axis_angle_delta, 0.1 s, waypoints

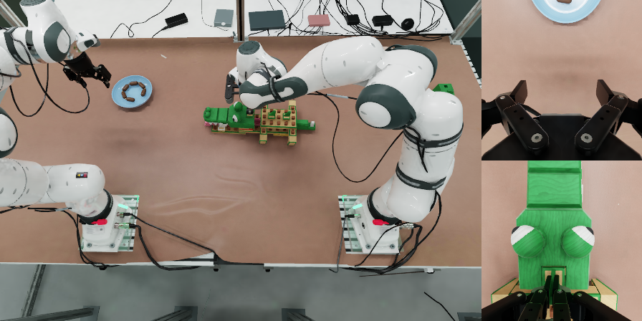R 414 -46 117, 1 -1 -100, 100 -7 1, 6. L 431 553 266, 0 0 -100, -2 -100 0, 88. Camera -268 -27 1087, 42 2 -91, 0 -100 -2

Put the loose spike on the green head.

right position: -0.1 -0.2 -1.0; rotation: 0.81 0.59 0.00 0.8; gripper: 0.0
left position: 0.0 0.0 0.0; rotation: -0.90 0.39 -0.21 0.7; gripper: 8.9
